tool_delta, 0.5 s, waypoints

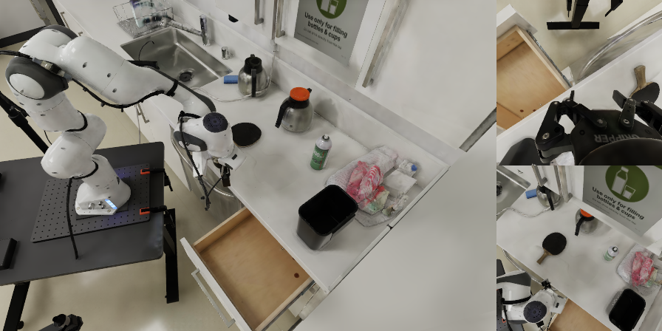R -87 886 635, 2 99 17, -13 -17 98, 88. Camera 980, 0 79 61, 100 0 0

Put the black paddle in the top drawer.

R496726531517509438500
